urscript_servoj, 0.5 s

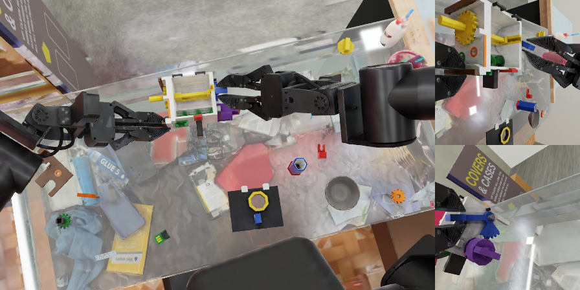R joints 47 -130 -29 -129 119 -5 6, 443 -61 113, 42 66 -62, -88 14 -45, 18. L joints -68 60 -86 -95 48 -3 -56, 412 85 63, -12 -86 -50, -99 14 0, 7. Camera 167 23 961, 20 -5 -98, -24 -97 0
servoj([0.8205, -2.2697, -0.5032, -2.2493, 2.0767, -0.0787, 0.1112]) # right
rq_move(211) # right
servoj([-1.1795, 1.0504, -1.5092, -1.6633, 0.8439, -0.0547, -0.9700]) # left
rq_move(237) # left

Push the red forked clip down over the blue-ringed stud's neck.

servoj([0.6150, -2.1115, -0.3952, -2.4015, 2.0073, -0.2057, 0.0805]) # right
rq_move(189) # right
rq_move(255) # left
